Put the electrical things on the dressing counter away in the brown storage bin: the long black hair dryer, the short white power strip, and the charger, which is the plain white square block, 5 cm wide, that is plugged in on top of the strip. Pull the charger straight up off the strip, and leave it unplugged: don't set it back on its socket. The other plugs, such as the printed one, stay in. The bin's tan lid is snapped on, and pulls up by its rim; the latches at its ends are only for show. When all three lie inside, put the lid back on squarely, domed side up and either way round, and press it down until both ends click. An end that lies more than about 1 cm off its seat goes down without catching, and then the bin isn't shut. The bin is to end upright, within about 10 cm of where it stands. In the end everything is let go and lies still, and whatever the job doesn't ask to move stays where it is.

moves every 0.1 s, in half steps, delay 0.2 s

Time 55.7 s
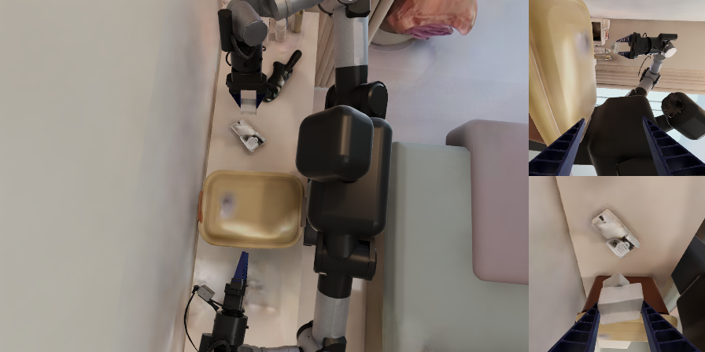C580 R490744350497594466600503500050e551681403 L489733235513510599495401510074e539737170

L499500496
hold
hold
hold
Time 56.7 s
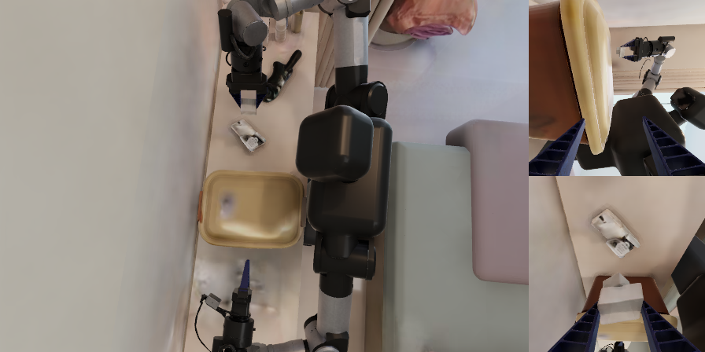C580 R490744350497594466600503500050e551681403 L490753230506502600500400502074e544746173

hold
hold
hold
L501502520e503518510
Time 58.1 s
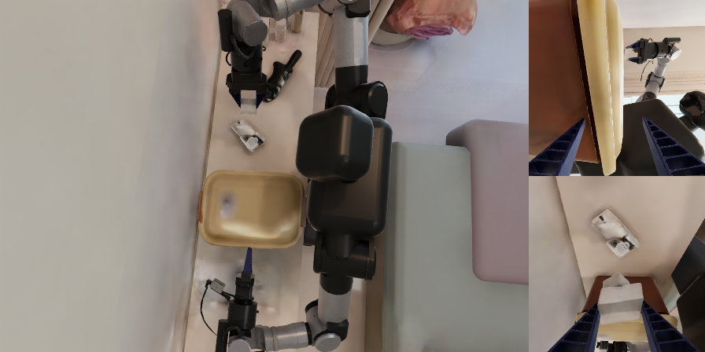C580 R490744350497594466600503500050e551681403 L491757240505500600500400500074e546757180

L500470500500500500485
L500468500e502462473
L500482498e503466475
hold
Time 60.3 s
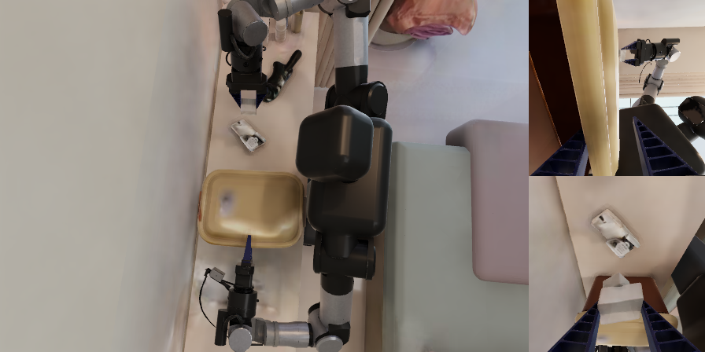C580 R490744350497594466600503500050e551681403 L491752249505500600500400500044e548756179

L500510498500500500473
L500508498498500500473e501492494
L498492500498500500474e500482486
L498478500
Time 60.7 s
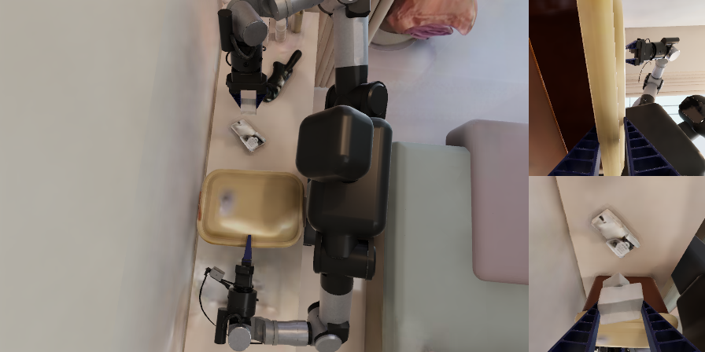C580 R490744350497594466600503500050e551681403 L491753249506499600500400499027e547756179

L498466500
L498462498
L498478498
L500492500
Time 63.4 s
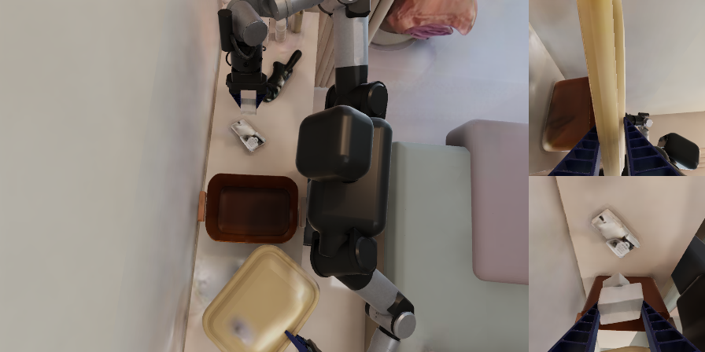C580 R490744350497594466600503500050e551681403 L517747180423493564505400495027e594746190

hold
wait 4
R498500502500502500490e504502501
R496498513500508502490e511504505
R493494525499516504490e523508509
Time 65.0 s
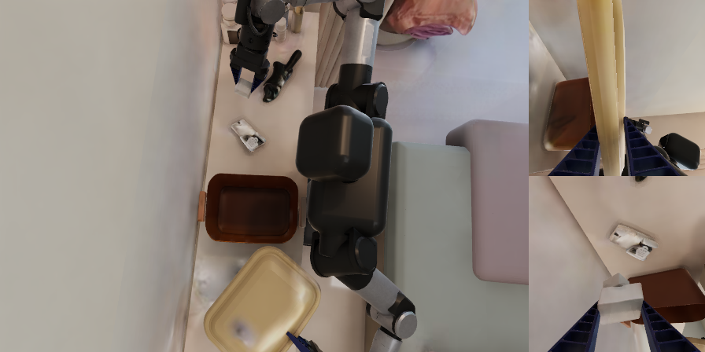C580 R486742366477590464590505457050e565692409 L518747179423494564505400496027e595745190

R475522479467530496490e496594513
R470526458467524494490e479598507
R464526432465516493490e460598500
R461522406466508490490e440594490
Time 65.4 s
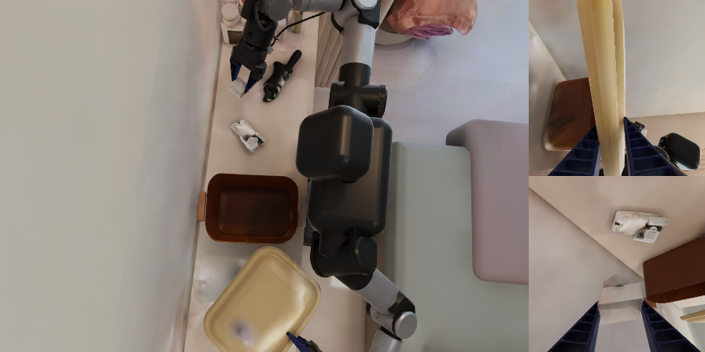C580 R481746365468582452576492435050e566710412 L518747179423494564505400496027e595745190

R462516384468502488490e423586480
R467508365472494488490e411574472
R476502354478488487490e402560463
R487494348482484488490e399546455
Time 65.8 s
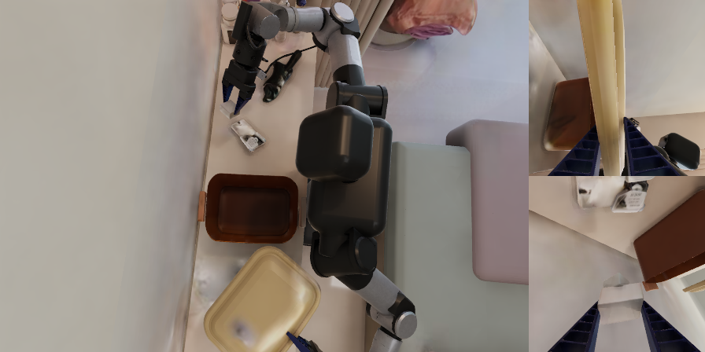C580 R473751346471571436570470435050e554728409 L518747179423494564505400496027e595745190

R499490347488482489490e402532449
R510488353493480491490e406520444
R520488364497480492490e413508443
R526490381501482494490e424500446
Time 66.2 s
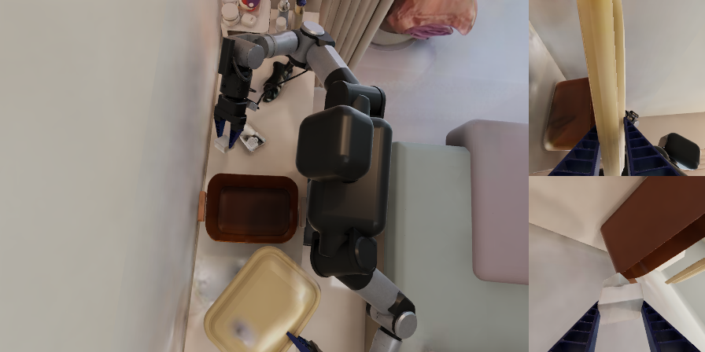C580 R471750316484565426572456446050e535737400 L518747179423494564505400496027e595745190

R529490399503484495490e437494450
R527494420504486497490e450492458
R522496442504488499490e465492468
R514498468502494500490e481496482
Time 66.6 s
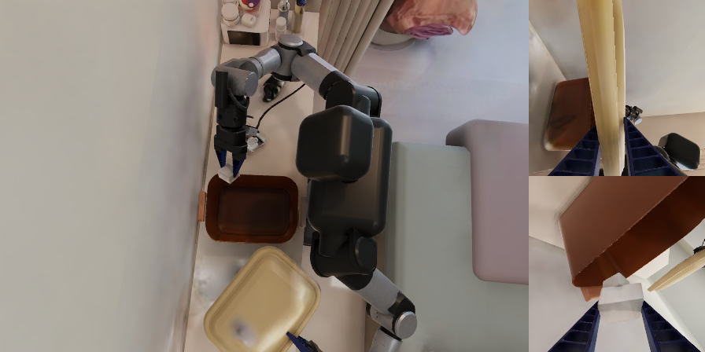C580 R475748293496566425575453454050e521738390 L518747179423494564505400496027e595745190

R504498487e493498495
hold
hold
hold
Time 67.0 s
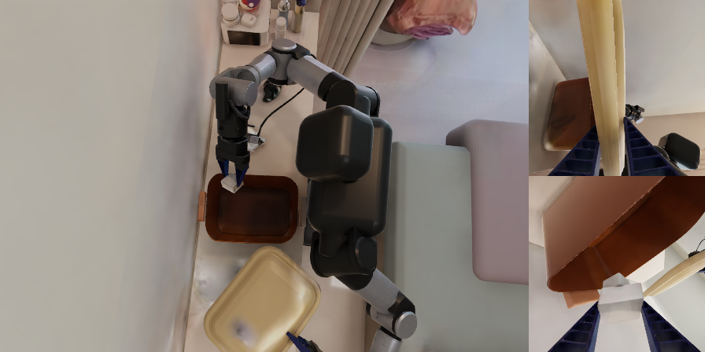C580 R478748287499567426577453457050e516737386 L518747179423494564505400496027e595745190

hold
R499498494500498500490e495498495
R497500480504496501490e479488481
R493500463512492500490e458474461
R493500447518488502490e441458439
R491502437525486503490e435444422
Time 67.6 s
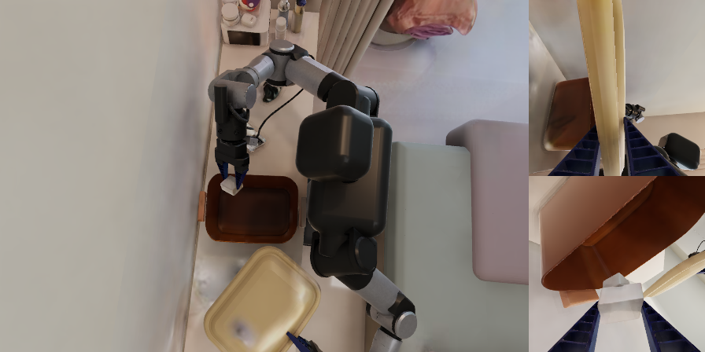C580 R477748284500568427578454457050e513735383 L518747179423494564505400496027e595745190

R495508434533484506490e435430410
R495510436540486509490e444416399
R492510443544490514490e455410395
R488510455545494518490e471410395
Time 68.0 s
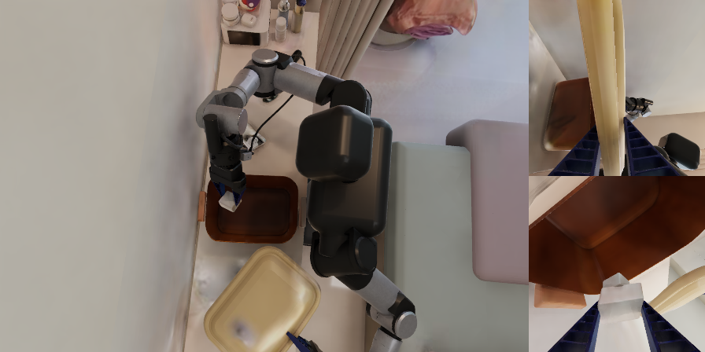C580 R476749271505581442583465458050e501724367 L518747179423494564505400496027e595745190

R485506468543496520490e487418405
R483504480539500519490e499428417
R484500490528502516490e503446437
R486498498518502512490e505468463
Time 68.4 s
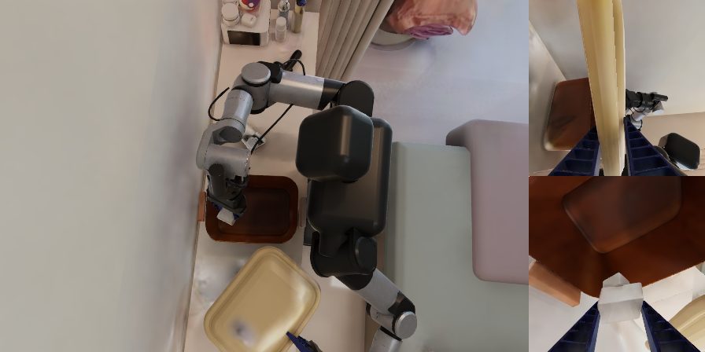C580 R474751263496595470588489454050e496708348 L518747179423494564505400496027e595745190

R492498501509502505490e502486486
hold
hold
hold
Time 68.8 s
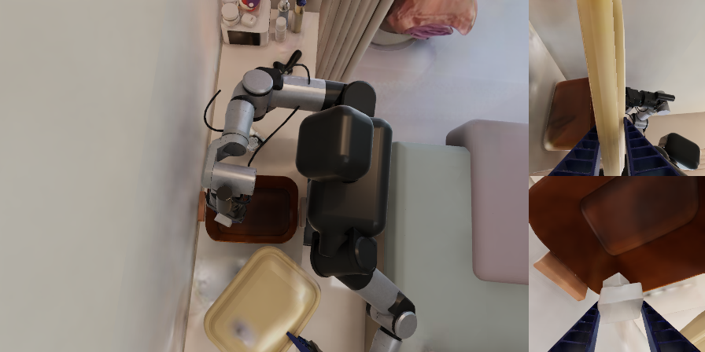C580 R473751262489597480588500453050e496701340 L518747179423494564505400496027e595745190

hold
R494528497e498514502
R482598486500498500490e494544501
R481678482500494498490e492578501
R500722488502490498490e496596501
R521708493502486498490e502592498
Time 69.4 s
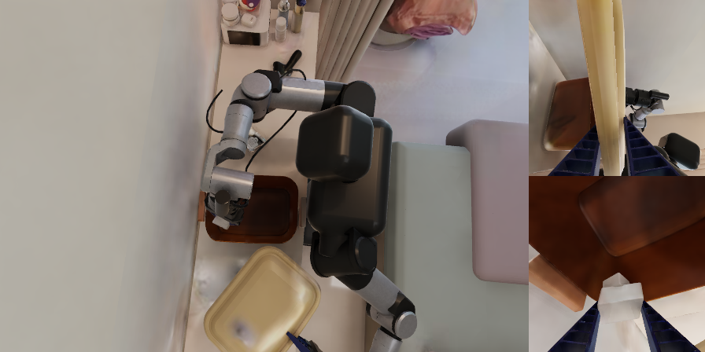C580 R469763259488597479588501453050e496706340 L518747179423494564505400496027e595745190

R530642496502486498490e504564497
R518560500502494498490e502528500
R504512499
hold
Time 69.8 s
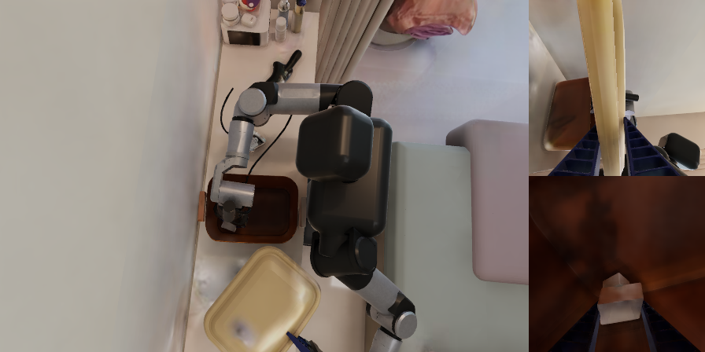C580 R472797258491598480592500460050e496721340 L518747179423494564505400496027e595745190

hold
hold
hold
R502500500498500500515
R502500500500500500515
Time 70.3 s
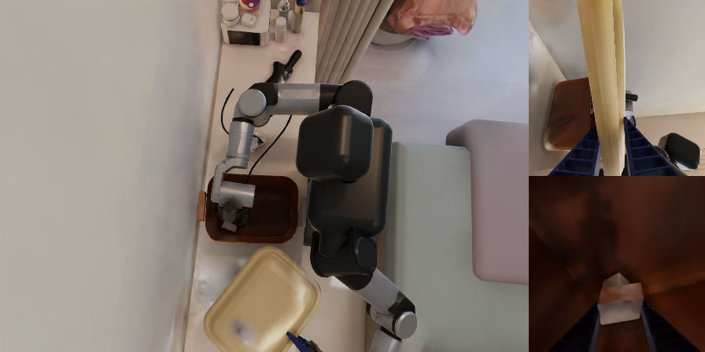C580 R472798258491598480592500460050e496722340 L518747179423494564505400496027e595745190

R500498500500500500513
hold
hold
hold
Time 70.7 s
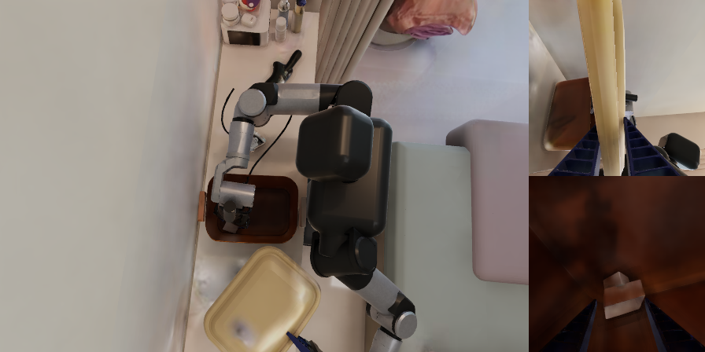C580 R472798258491598480592500460063e496722340 L518747179423494564505400496027e595745190

hold
R500456500
R500412500
R497388496
R500392498
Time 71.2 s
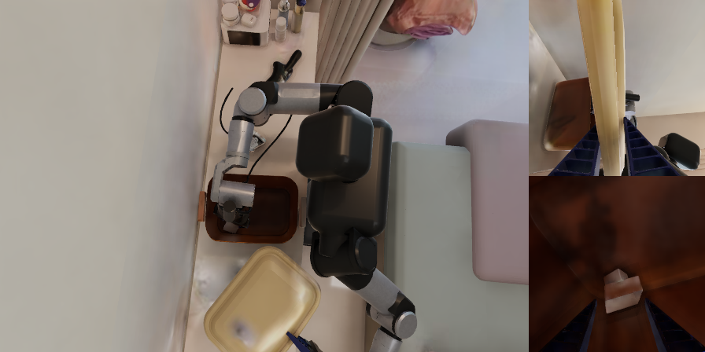C580 R473792258492598480592500461063e496719340 L518747179423494564505400496027e595745190

R494392501498500500527
R488392502498500500527
R477394507498500502516
R473394508
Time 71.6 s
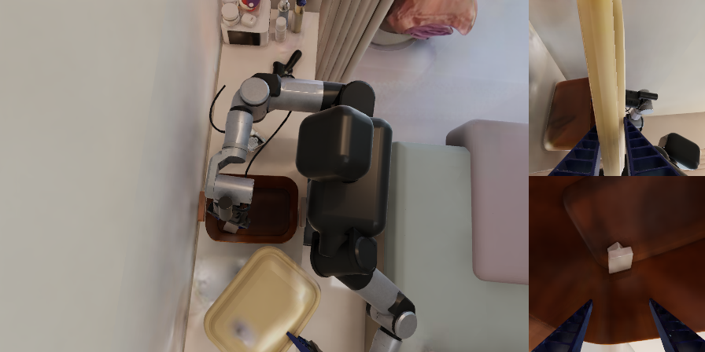C580 R472770258492597479592499461081e496707340 L518747179423494564505400496027e595745190

R479436507
R490478501
hold
hold
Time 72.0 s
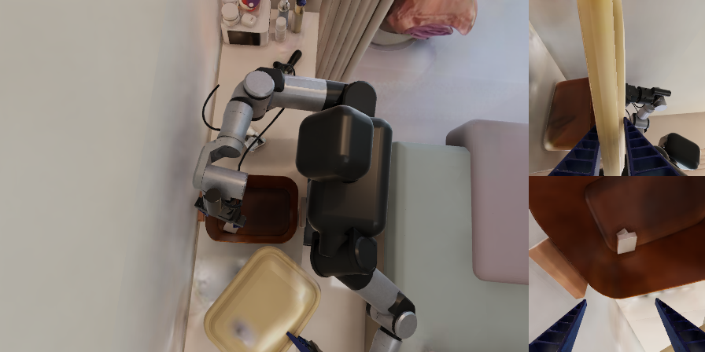C580 R468754259491597478592500461089e497699340 L518747179423494564505400496027e595745190

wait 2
R499502506e500500502
R497498525502492502500e500498518
R493494549505484503500e501496538
R492492574506478503500e502494556
R494490592507472505500e506492572
R499490607509466507500e512492585
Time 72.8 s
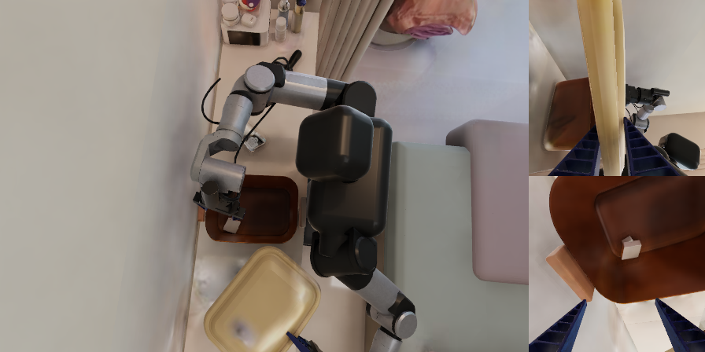C580 R468753266491598480595503469089e497698345 L518747179423494564505400496027e595745190

R506494616511464507500e518492590
R515496621511462505500e527492591
R521498624511462505500e533492592
R528500619510464503500e538492586
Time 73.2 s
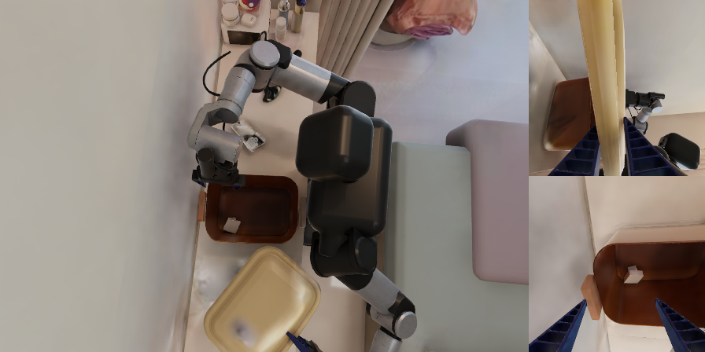C580 R468751288491598484600508495089e500696361 L518747179423494564505400496027e595745190

R533502609510466501500e541494575
R535504596510468501500e539494565
R533504580508474499500e537496551
R528504559506480499500e529496538
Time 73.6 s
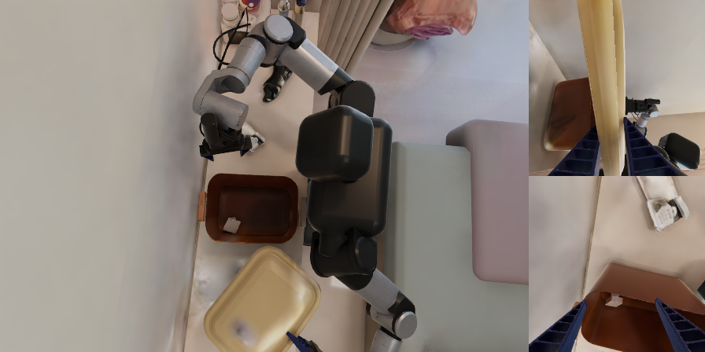C580 R473751312493599490597509522089e508695378 L518747179423494564505400496027e595745190

R517504534504490499500e517498522
R508502513e505500507
R503502504
hold
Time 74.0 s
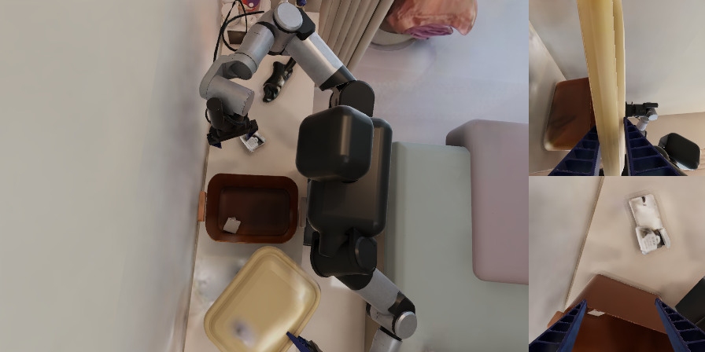C580 R478751322494600493594508534089e513694385 L518747179423494564505400496027e595745190

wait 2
R499508504500498500500e501504504
R495530519500494498500e506514513
R491562540499488496500e513526524
R494590559501484494500e519538534
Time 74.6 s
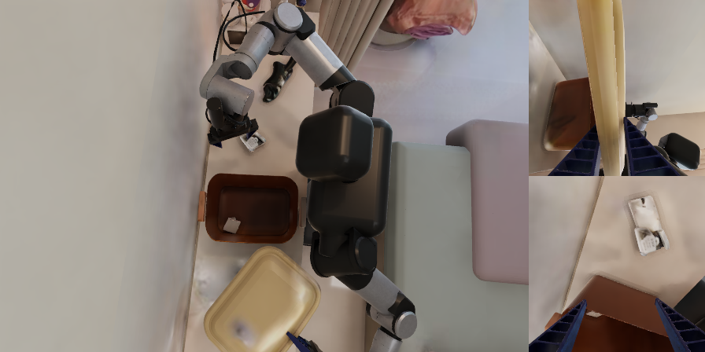C580 R478753323494600493593508536089e513695386 L518747179423494564505400496027e595745190

R502606572503480494500e526542539
R513614577503478492500e532542540
R525612577501478492500e533540538
R530602573501482492500e535534534
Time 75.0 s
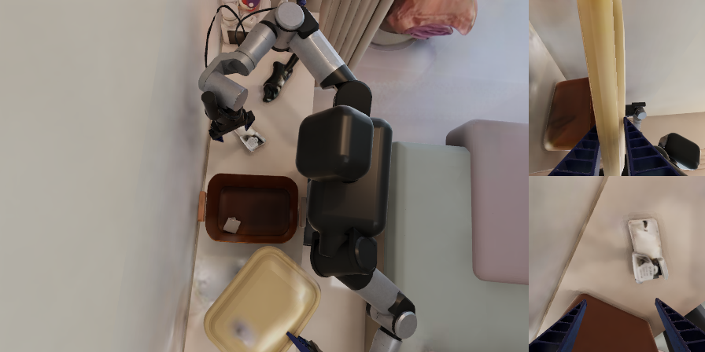C580 R477771335498600493587505549089e517702392 L518747179423494564505400496027e595745190

R530580558503486494500e528526524
R523548535501490496500e516516514
R512520513e509506507
R503504504
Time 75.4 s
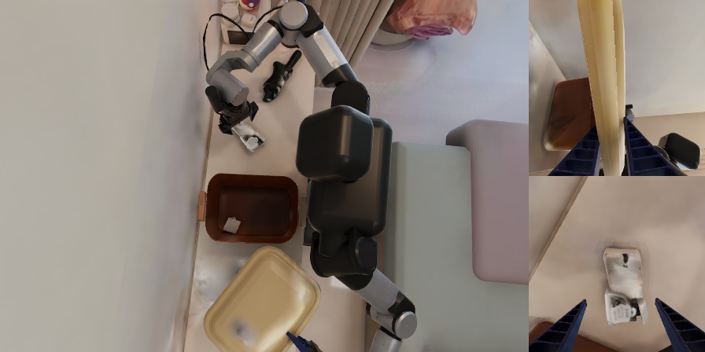C580 R482789348503600494580501560089e523708398 L518747179423494564505400496027e595745190

hold
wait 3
R500530498500496500500e494514497
R501584496500488500500e487540492
R509600495500486498500e486548490
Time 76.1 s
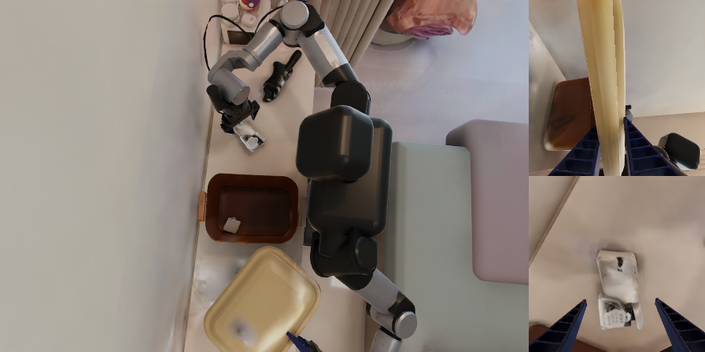C580 R482791349504600494579501561089e524709399 L518747179423494564505400496027e595745190

R510556499499494496500e493528495
R500512500
hold
hold
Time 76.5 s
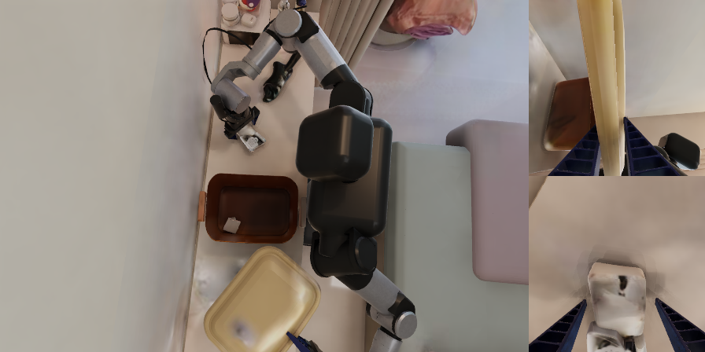C580 R483804349505600494575500566089e522715398 L518747179423494564505400496027e595745190

hold
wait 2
R500500500500500500460
R500500500500500500460
R500500500500500500460
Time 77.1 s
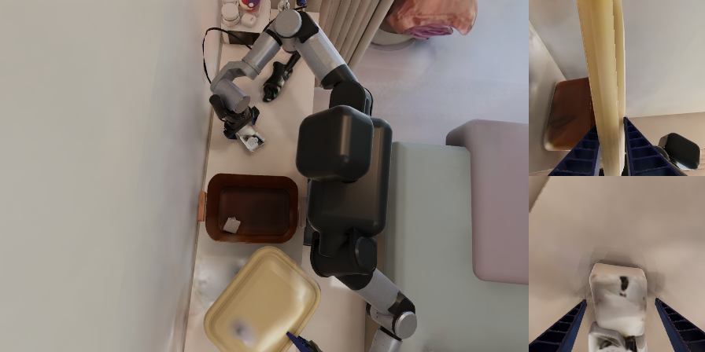C580 R483804349505600494575500566084e522715398 L518747179423494564505400496027e595745190

R500500500500500500460
R500500500500500500460
R500500500500500500460
R501454496500498502490
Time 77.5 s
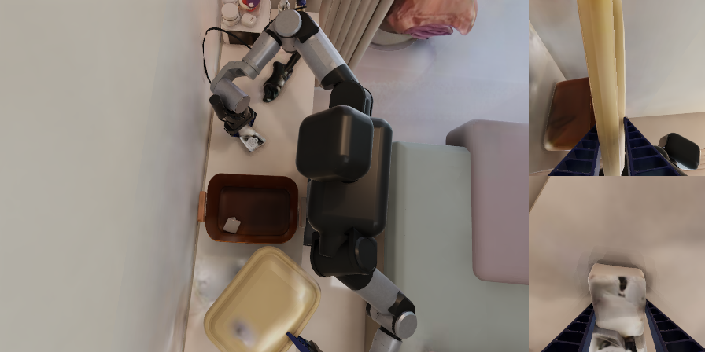C580 R483804349505600494575500566060e522715398 L518747179423494564505400496027e595745190

R501408492502496502490
R494386469501482504490
R499392450499472504490
R503398437497464505490
